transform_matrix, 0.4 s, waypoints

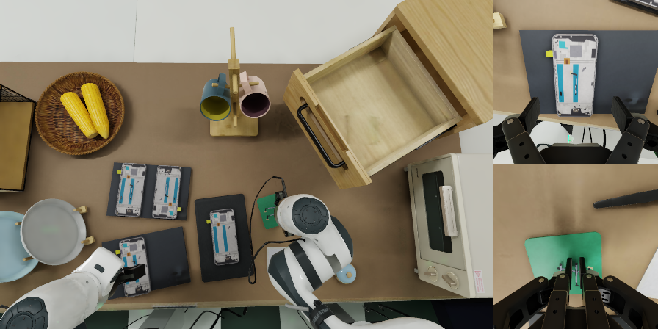R 448 -106 19, -1 0 -100, -98 -18 1, 13. L 305 339 100, 0 0 -100, 18 -98 0, 88. Camera 468 28 873, 16 -4 -99, -2 -100 3
right matrix: 0.179 -0.984 -0.007 0.448 -0.984 -0.179 0.003 -0.106 -0.004 0.007 -1.000 0.019; gripper: 0.013
left matrix: 0.985 0.175 0.001 0.305 0.175 -0.985 -0.005 0.339 0.000 0.005 -1.000 0.100; gripper: 0.088

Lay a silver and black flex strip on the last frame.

right matrix: 0.180 -0.984 -0.006 0.449 -0.984 -0.180 0.002 -0.106 -0.003 0.006 -1.000 0.014; gripper: 0.012
left matrix: 0.985 0.175 0.001 0.305 0.175 -0.985 -0.005 0.339 0.000 0.005 -1.000 0.099
